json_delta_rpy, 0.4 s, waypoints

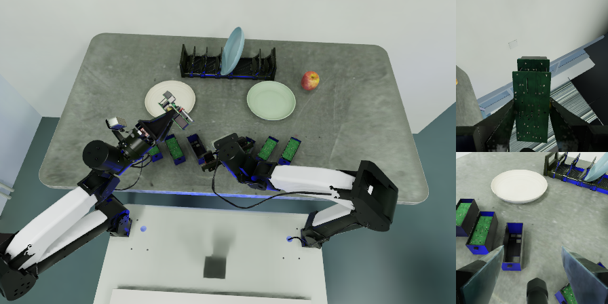R 241 9 147, 72 45 -52, 53 -85 0, 63. L 204 119 352, 64 -71 30, -47 -5 88, 36. Camera -187 -29 920, 47 1 -89, 5 -100 2

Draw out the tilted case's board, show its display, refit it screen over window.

{"right": {"position": {"x": -10.7, "y": -55.5, "z": 34.4}, "rotation": {"roll": -0.9, "pitch": 0.7, "yaw": 1.3}, "grip": 0.73}, "left": {"position": {"x": 25.9, "y": -15.9, "z": -51.7}, "rotation": {"roll": 13.7, "pitch": 12.2, "yaw": 2.4}, "grip": 0.00}}
